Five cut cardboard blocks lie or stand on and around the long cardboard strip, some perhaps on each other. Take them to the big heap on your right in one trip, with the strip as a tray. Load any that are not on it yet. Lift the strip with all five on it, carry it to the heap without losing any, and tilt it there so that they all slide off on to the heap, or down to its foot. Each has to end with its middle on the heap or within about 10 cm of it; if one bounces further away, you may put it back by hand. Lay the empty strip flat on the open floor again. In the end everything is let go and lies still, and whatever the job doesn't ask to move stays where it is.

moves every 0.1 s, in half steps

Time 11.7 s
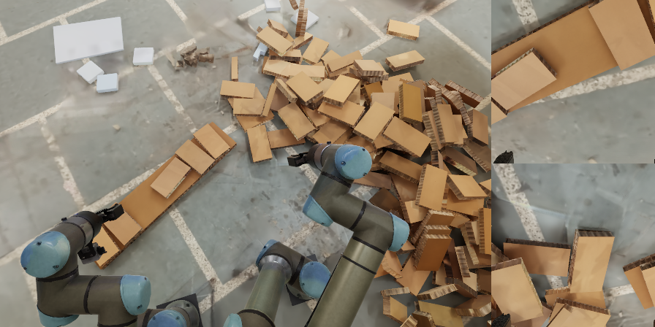C568 R552710344486588546404500472088 L396708299486587547404501470088

R494504501497498503500
R471518500493496513500
R441536499486492526500
R407552494477490538500
R378562487466488550500
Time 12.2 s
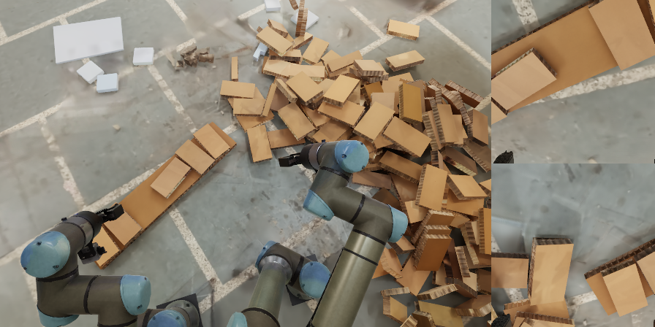C568 R540717344469588535407480468088 L396708299486587547404501470088

R354562475458488560500
R336556463448488568500
R326542453438492574500
R321524448428498576500
R327506449420506574500
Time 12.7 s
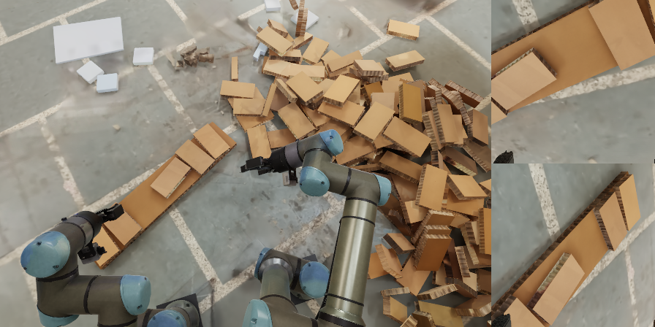C568 R501727334422563495438423488088 L396708299486587547404501470088

R335494457411510568500
R347490470404516563500
R358494485396522553500
R373506500392526541500
R384528515389528528500
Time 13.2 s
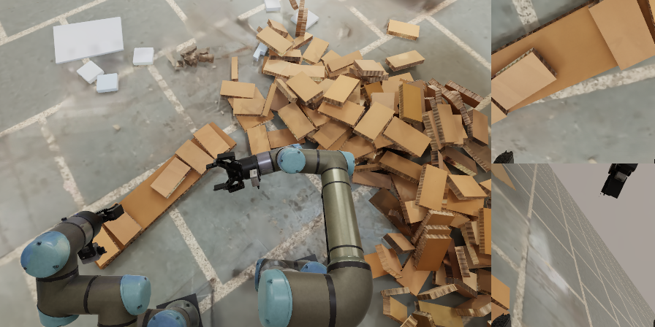C568 R468726329402510481480424562088 L396708299486587547404501470088

R395556522390530516500
R403584521393530503500
R415606514399530494500
R427624504405526483500
R441634491415522477500
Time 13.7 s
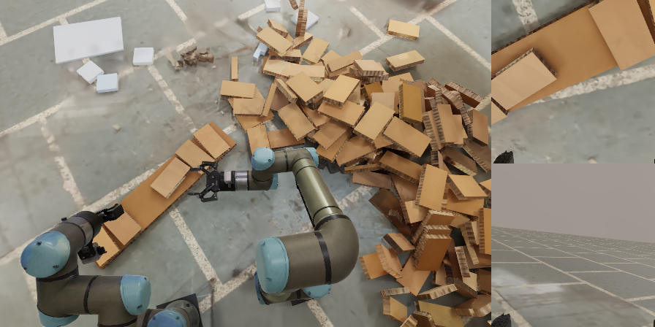C568 R448748332400504501501495600088 L396708299486587547404501470088

R453634479426518473500
R466622470438516474500
R479606467450512475500
R486580470466508480500
R494548480478504487500
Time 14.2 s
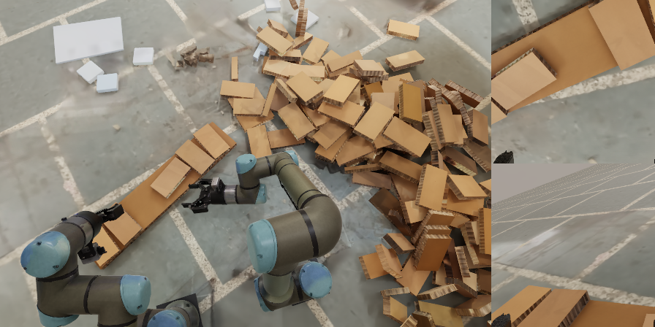C568 R441772326403525506514534593088 L396708299486587547404501470088

R498522491491500496500
R500506498
hold
hold
hold
R497502503498502498500
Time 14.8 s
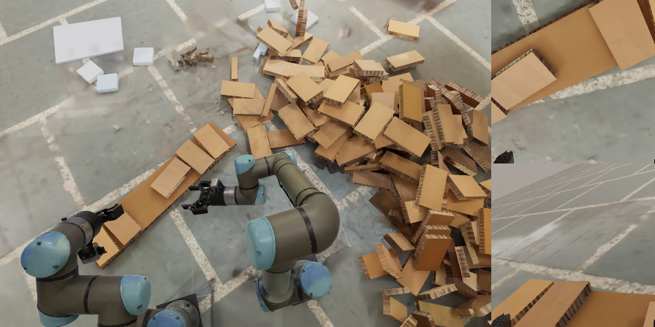C568 R441773326404526505515537592088 L396708299486587547404501470088

R490512506495504493500
R479524512493506486500
R468538515488508481500
R459552518485512474500
R456562515485516468500
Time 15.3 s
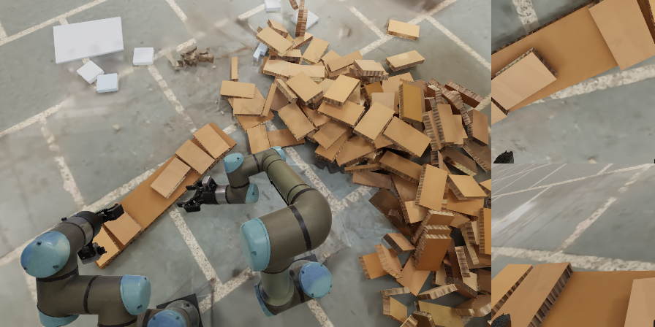C568 R435781329409540509526541587088 L396708299486587547404501470088

R454568512486518462500
R457572509487518458500
R460572503487520456500
R464570496492520455500
R469562491496520454500
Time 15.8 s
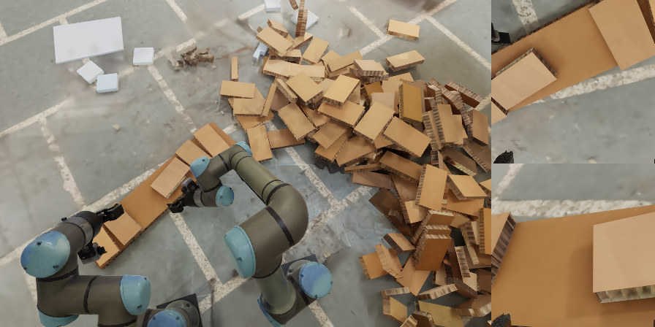C568 R426795330427566516550537578088 L396708299486587547404501470088

R476554488500520455500
R483544486503520458500
R487534483507518461500
R491524484510516465500
R493514484511512470500
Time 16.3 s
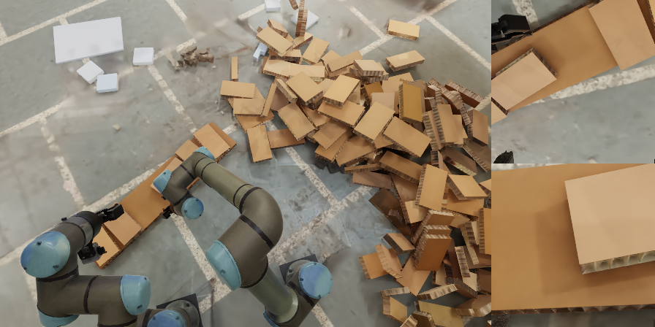C568 R422805327458586529571511569088 L396708299486587547404501470088

R495508485512510476500
R497502487508506481500
R498502491507504489500
hold
hold
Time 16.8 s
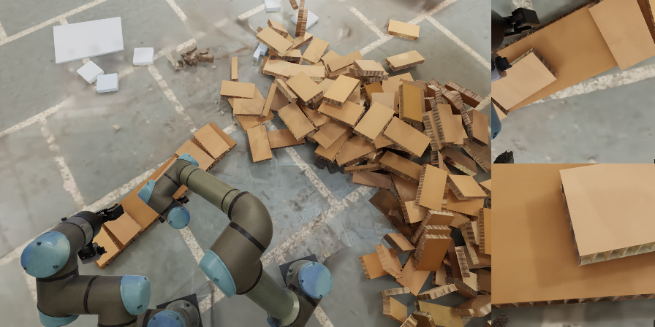C568 R422805325469588536575499566088 L396708299486587547404501470088

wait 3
L499502504
L499504514494498499500
L499512533489496495500
L497518551483494492500
L495528567480494489500
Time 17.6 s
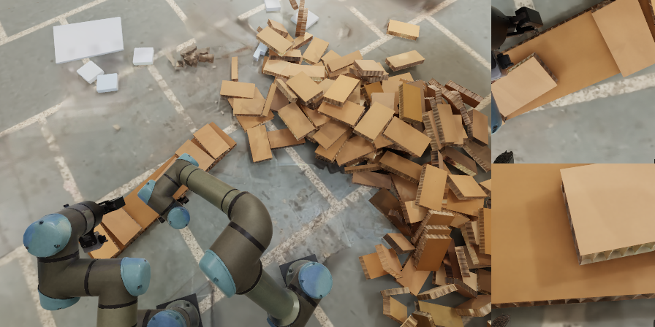C568 R422806325469588535575499567088 L396710305488591541405502468088

L490540580474492488500
L488554592470490487500
L482570600467486484500
L476586607465484482500
L469604610464482480500
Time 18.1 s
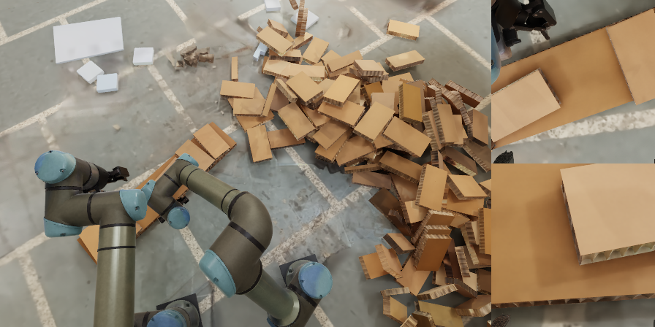C568 R422806325469588535575499567088 L392725328497599516409504458088

L463622609464482480500
L458638603462482479500
L454652594462480479500
L453664584464480480500
L454670570466478478500
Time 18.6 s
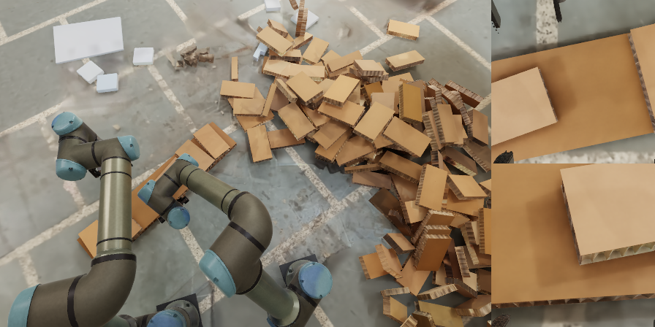C568 R422806325469588535575499567088 L382759350514598487418504443088

L455670555468480478500
L458664542469480481500
L462652531473482484500
L467636519476484487500
L473614510480488487500
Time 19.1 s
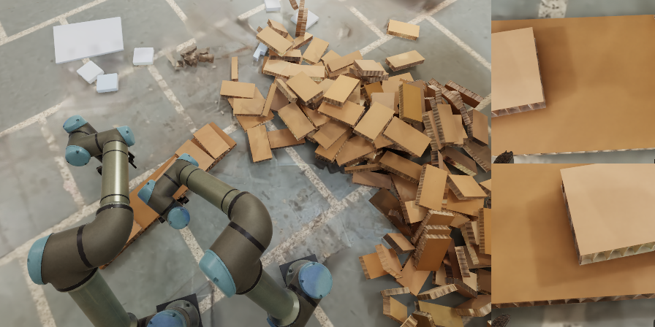C568 R422806325469588535575499567088 L373794358530590469427501431088

L482586506486490491500
L489552504491494494500
L496522501
L498506500
hold
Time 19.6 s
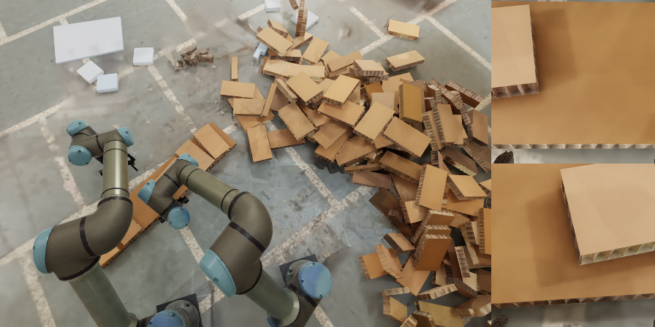C568 R422806325469588535575499567088 L371803358534587465430500429088

hold
hold
R500510502 L500514498500500500460
R497522503 L502524498500500500460
R497532503 L503532497500500500460
R497534503 L505532497500500500473
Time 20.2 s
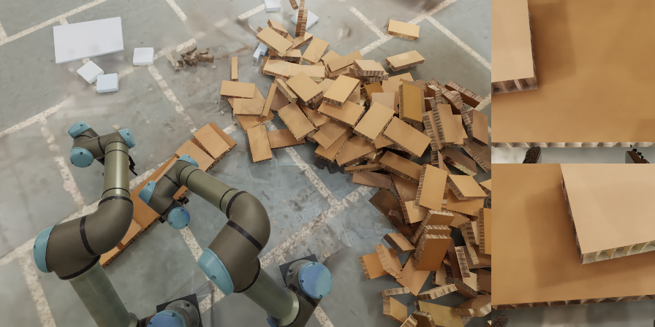C568 R421809326469588536575500567088 L371806358534587466430500429056

R499532504 L505534497500500500487
R499532504 L505534497
R499532504 L503532497
R497534503 L505532497
R499522504 L502522498
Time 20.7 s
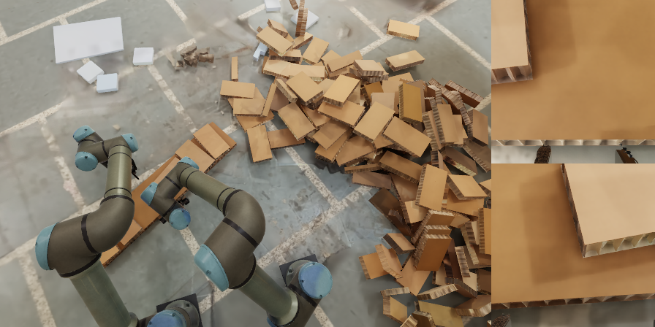C568 R420816327469588536575499567088 L372814357534587466430500429044

R499520504 L504520499
R499518504 L502520498
R497520503 L502522498
R497518503 L502520498
R499518504 L505520497
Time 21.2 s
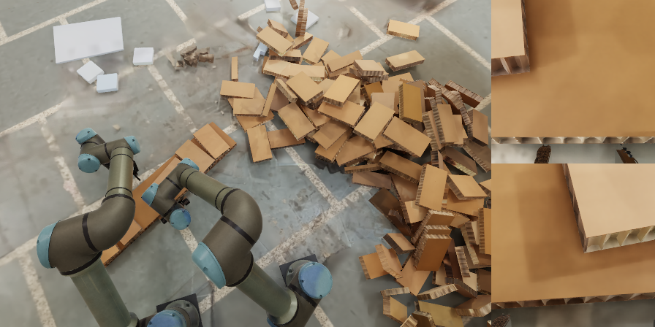C568 R420821327469588536575499567088 L372818357534587466430500429044

R499518504 L505520497
R500514502 L502514498
R500514500 L502514498
R500512502 L502514498
R500514502 L502516498
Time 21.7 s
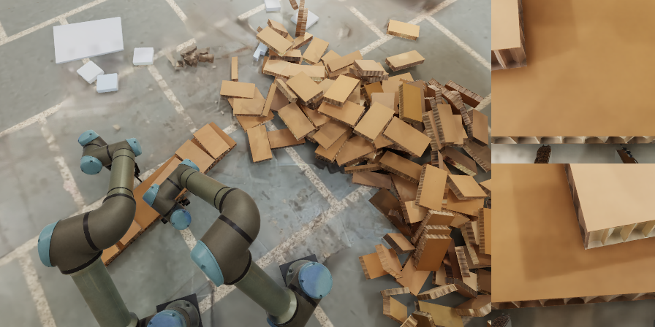C568 R419824328469588536575499566088 L372821357534587466430500429044

R500512502 L502512498
R498512502 L502512498
R500506502 L502508498
R497506503 L504508499
R497504503 L505506497
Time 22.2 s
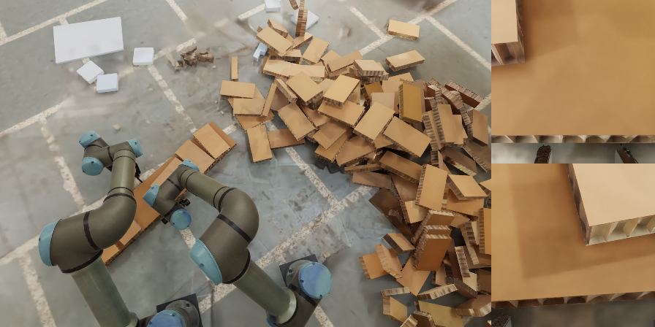C568 R419826328469588536575499567088 L373823356534587466430500429044

R495506505 L507506495
R497504505 L505504495
R497504505 L505504497
R497500503 L504498499
R497498503 L504496499
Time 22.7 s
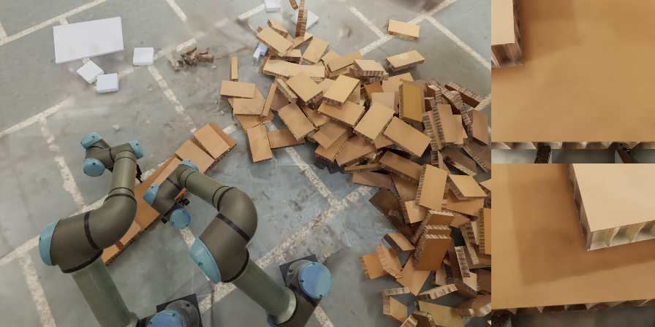C568 R418827329469588536575499566088 L374825355534587465430500429044

R497496503 L505494497
R497498503 L504496499
R497498503 L504496499
R499498504 L504496499
R499496504 L505496497
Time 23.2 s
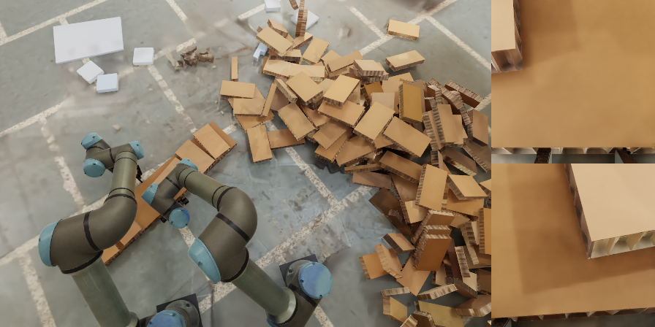C568 R418826329469588536575499567088 L374824355534587466430500429044

R497496503 L505496497
R497496503 L504496499
R497496503 L502496498
R497494503 L502498498
R497494503 L502498498
R497494503 L502498498
R497494503 L502498498
R497494503 L502498498
R497494503 L502498498
R497494505 L502498498
R497494505 L502498498
R497494503 L502498498
R497494503 L502498498
R497494503 L502498498
R497494505506502508500 L502498498
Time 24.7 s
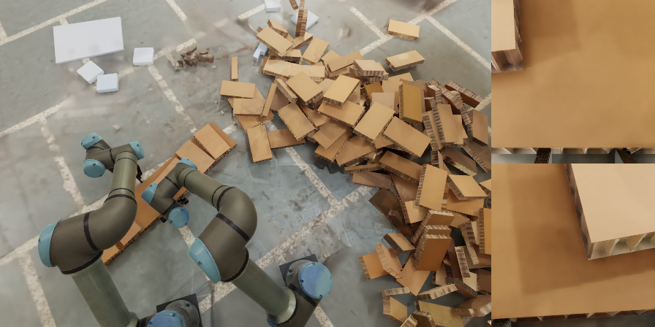C568 R418826329469588535575499567088 L374824355534588466430500429044

R494492507513502513500 L502496498
R494488507518506520500 L502496498
R494484507519506523500 L502496498
R494482507521508527500
R494480507521510527500 L502498498
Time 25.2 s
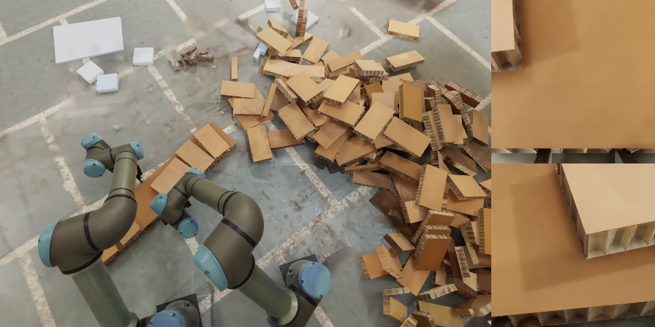C568 R417825330459579546577502564088 L374824355534588466430500429044

R495478505518512529500 L502498500
R493476505516514530500
R493478505513512532500 L500498500
R493480505513514534500
R490480508511506533500 L500500500
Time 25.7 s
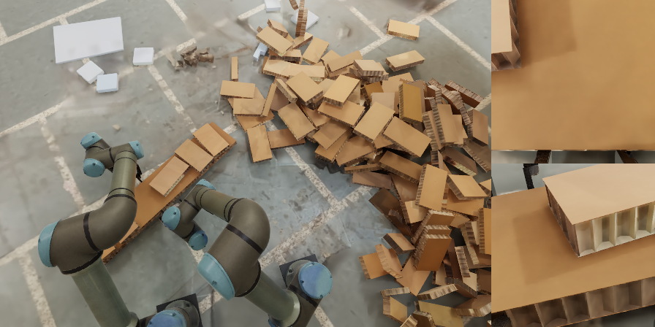C568 R416821330447559560581515557088 L374823355534588466430500429044

R488480510511500533500
R486482509506494528500
R488484508503494523500 L502502498
R490488508497488514500
R490490510496480507500
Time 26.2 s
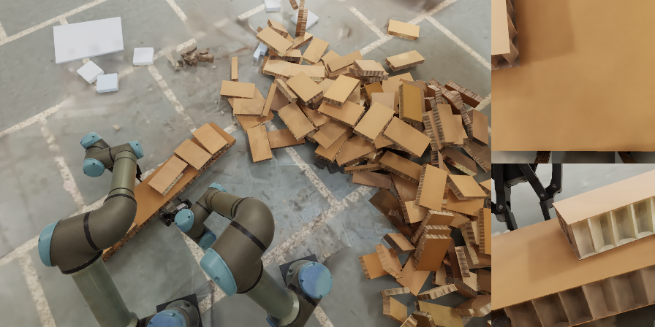C568 R413819331434548558574528561088 L374824355534588466430500429044

R490494510495474503500
R490494510497472503500 L502500498
R490494510499470504500
R490496510502468502500
R492496510504470501500
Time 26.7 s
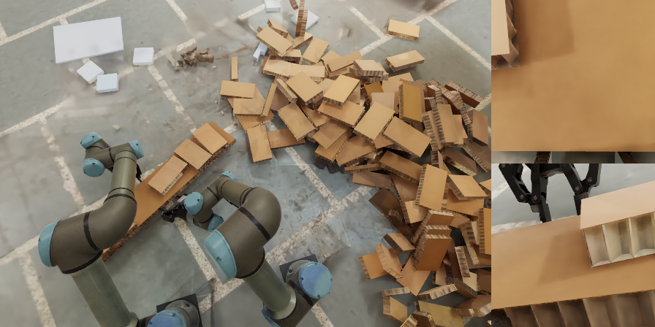C568 R411818332421547540557530577088 L374824355534588466430500429044

R492496510506472501500
R497498505506484501500 L500502502
R502502502504494501500 L499504504
R502496498490502508500 L499502504
R498490498476500515500
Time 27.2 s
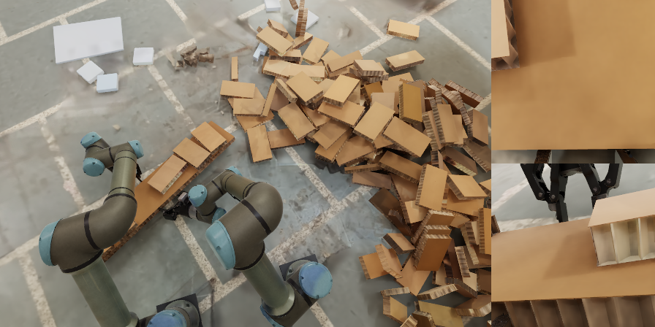C568 R411818333417546533549530582088 L373824356534587466430500429044

R498486500467502519500
R498484502467506517500
R497484503468510515500
R496482507468512515500
R495482513470520516500
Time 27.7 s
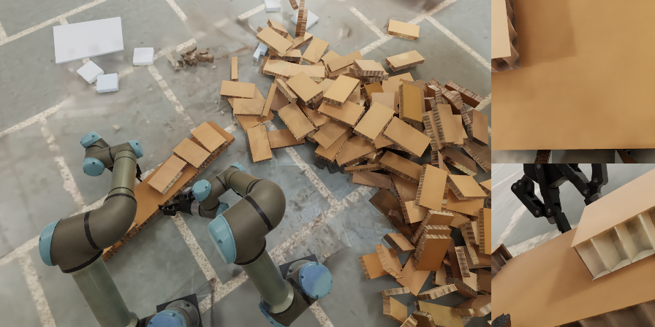C568 R410815333413541526547559566088 L373824356534587466430500429044

R494482517472528516500
R496484518474534515500
R496486518474532515500
R502486519474532515495
R506488520474530517495
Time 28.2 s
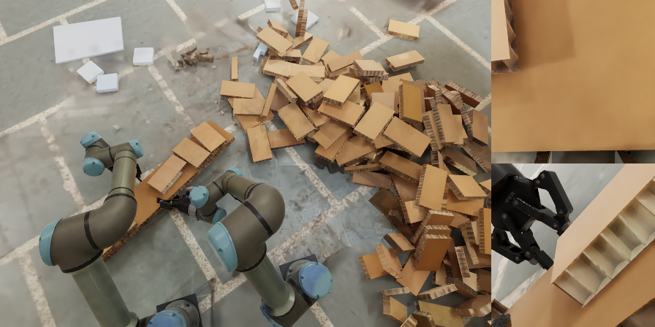C568 R409812338416538539552576538085 L373824356534587466430500429044

R511490517475532519487
R511494517475530519492
R513494515475530519485
R513494515477530519492
R513496513477530521486
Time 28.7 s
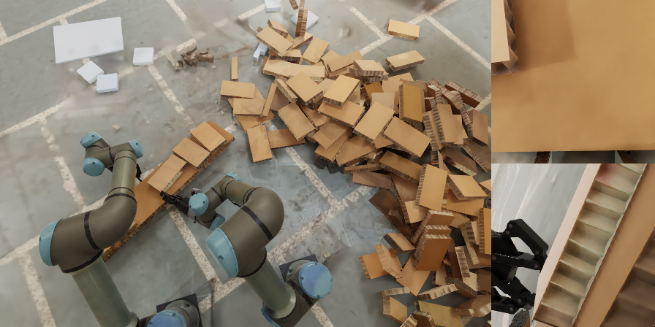C568 R412811342422535552545589509067 L373824356534587466430500429044

R512498511478530524492
R514498511478528524485
R513502507478528524492
R513504507478524524485
R512504503478518526492
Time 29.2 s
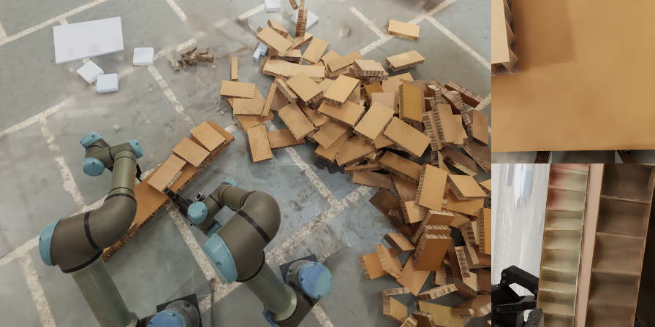C568 R415811344428530563527595485048 L373824356534587466430500429044

R511508498489508520460
R510512494499502514460
R507510495505500507460
R504502499502500502468
R502496500502500502473 L498498500
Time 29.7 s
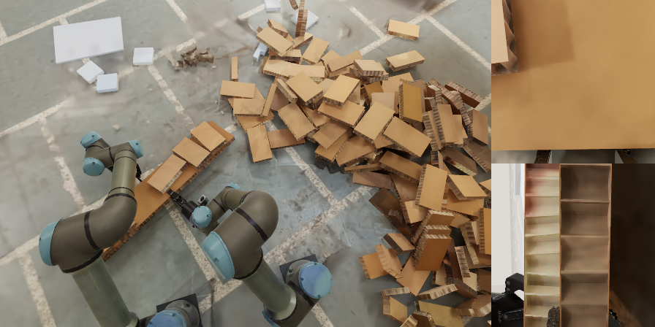C568 R416813343427525564518597482028 L373824356534587466430500429044

R500496500502500500473
R500486502505500505473 L495486505
R500482502505500505490 L490474510
R500464502510500510490 L482446518
R500452502510500510490 L474428525
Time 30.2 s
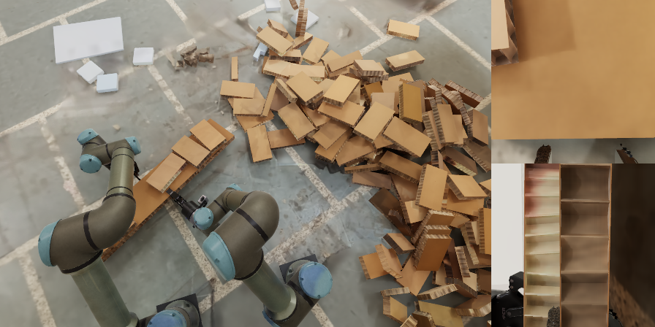C568 R416809343426519565514598487028 L371818358535587465430500429044

R500458500508500510490 L476434523
R500470500505500505490 L484452515
R502480500505500503490 L490468508
R502478502 L490466508
R500480500503500505490 L490466508
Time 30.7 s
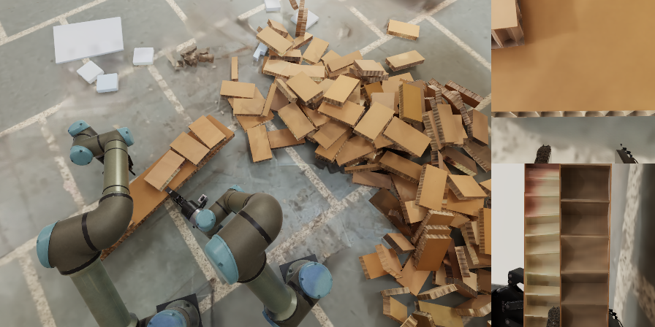C568 R416804343426514565510599491028 L368809361535587465430500429044

R500480502 L492466508
R500482500503500505490 L492466508
R500482500 L492470508
R500484500503500503490 L492472506
R500486502 L493474505
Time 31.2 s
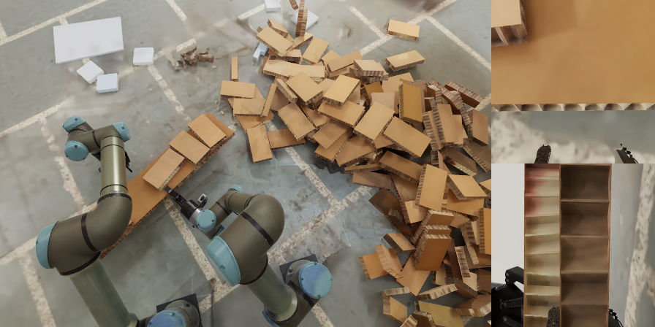C568 R416800343425511566508599492028 L367802363535587465430500429044

R500488500 L495478503
R500488500502500502490 L495478503
R502490500 L495478505
R502490500 L495480503
R500492500502500500490 L495484503
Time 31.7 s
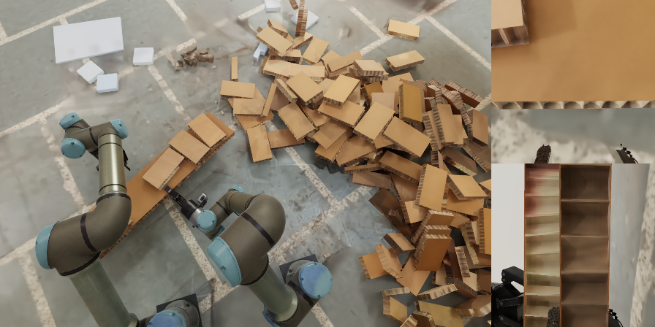C568 R416799343425510566507600493028 L366799363535587465430500429044

R500490500 L498486502
R500492500 L497484503
R500492500 L498486502
R500494500502500502490 L497486503
R500494500 L498488502
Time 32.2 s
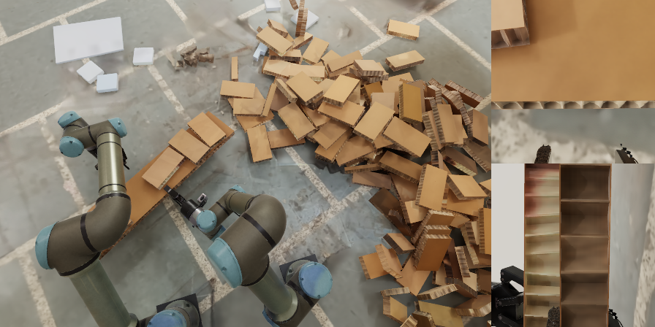C568 R416797343425509566506600494028 L366797364535587465430500429044

R500494500 L498488502
L498490502
R500494500 L498488502
R500494500 L498488502
R500494500 L498490502
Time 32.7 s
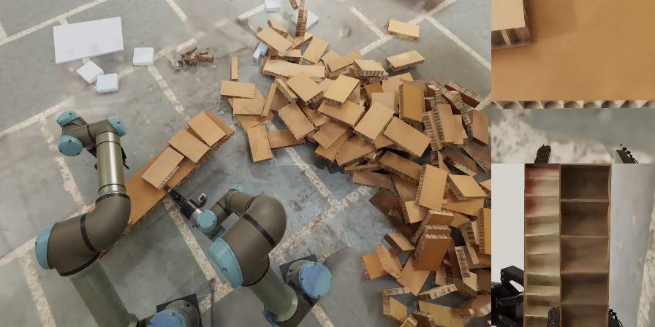C568 R416797343425508566506600494028 L366795364535587465430500429044

L495490503
R500496500 L496490501
L498492502
R500496500 L498494500
R500496500502500500490 L498492502
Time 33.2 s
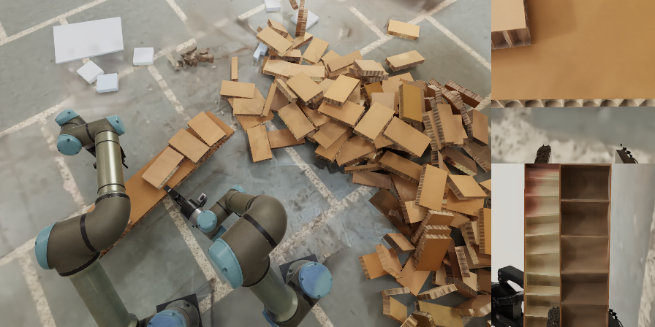C568 R416796343425508566506600494028 L365794364535587465430500429044

R500496500 L498492502
L498492502
L498496500
hold
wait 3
R500492500 L498482502
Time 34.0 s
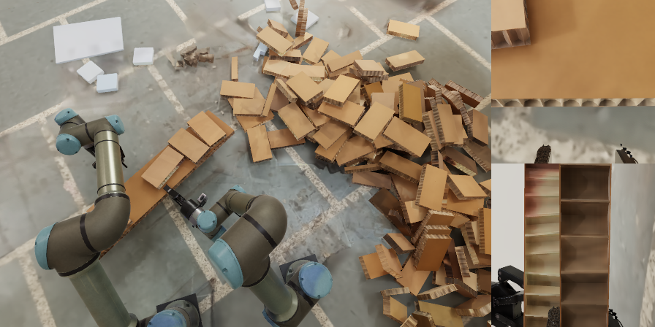C568 R416796343425507566506600495028 L365793364534587465430500429044

R500484500 L497468503
R502462502500502502490 L489428502
R503448505 L486398499
R511422515502506502490 L481376494
R519410523502506500490 L480378487
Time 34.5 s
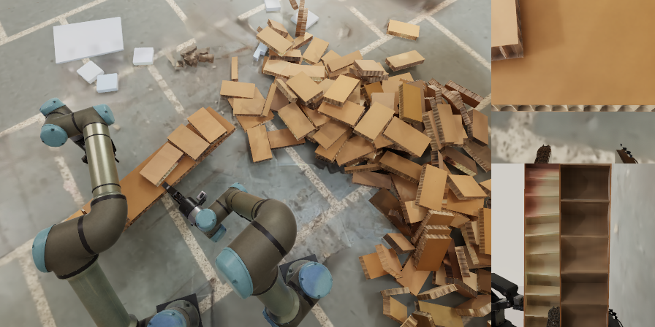C568 R418785344427507568505600495028 L362773364534587465430500429044

R540398540502510500490 L478382479
R553400547502510500490 L477382472
R567406556502512500490 L478386462
R573414557502510500490 L477386456
R581424559502512500490 L477392448
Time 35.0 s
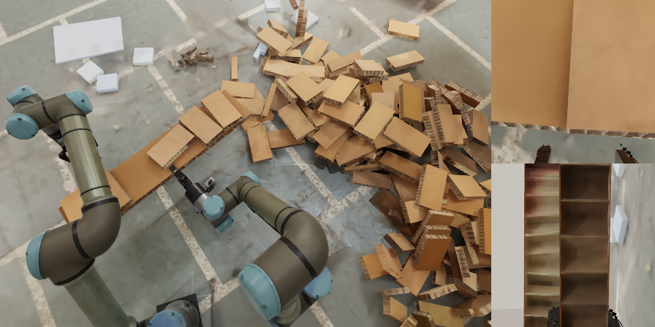C568 R431763356433506574504600496028 L357747356534587465430500429044

R585426558502512502490 L476394443
R587430558500514502490 L476400433
R589430559500512502490 L475402429
R590432557502514500490 L474406423
R592430557502514500490 L475410421
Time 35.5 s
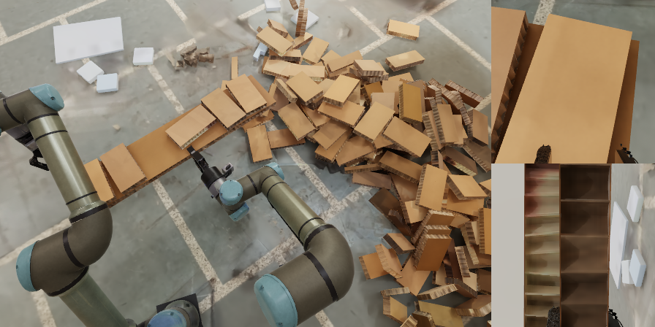C568 R452747369441504580502600496028 L351725340534587465430500429044

R592432557502514500490 L476416415
R594430558502514500490 L475420412
R568450542502512500490 L482444434
R543468526502508500490 L488466461
R523482515 L495482478
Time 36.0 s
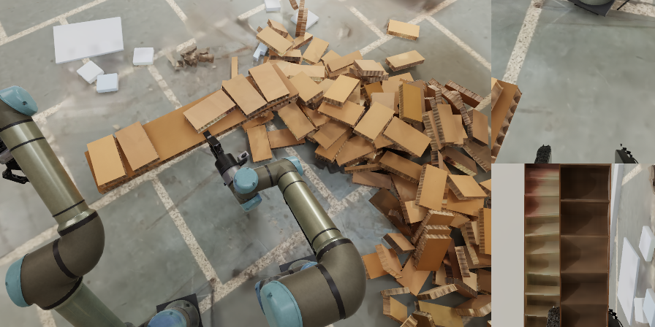C568 R467736378448503585502600497028 L347711325534587466430500429044

R525480518500504500490 L495484478
R523480515 L495484478
R525482516500504500490 L495482476
R525482516502504500490 L495484478
R523482515 L497484479
